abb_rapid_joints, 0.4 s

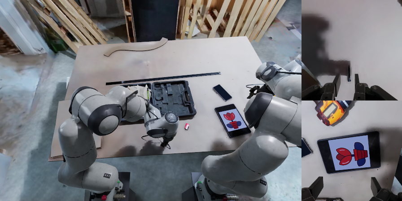R joints -21 8 -17 -118 13 117 40, 448 -599 222, -2 21 -98, -100 -9 0, 86. L joints -8 22 -41 -144 35 156 -136, 262 -61 38, 0 0 -100, 83 -55 0, 29. Camera -127 21 1122, 56 2 -83, 1 -100 -2
T_ROB_R: MoveAbsJ [-21.0,7.9,-16.7,-118.4,12.8,116.8,40.4], vmax, fine, tool0;
T_ROB_R: g_MoveTo 86.0;
T_ROB_L: MoveAbsJ [-7.5,21.6,-41.2,-143.5,34.9,156.1,-135.9], vmax, fine, tool0;
T_ROB_L: g_MoveTo 29.5;

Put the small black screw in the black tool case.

T_ROB_R: MoveAbsJ [-21.3,7.9,-16.4,-118.4,12.8,116.8,40.4], vmax, fine, tool0;
T_ROB_R: g_MoveTo 85.7;
T_ROB_L: MoveAbsJ [-9.8,23.9,-38.6,-142.5,37.8,156.8,-138.1], vmax, fine, tool0;
T_ROB_L: g_MoveTo 30.1;
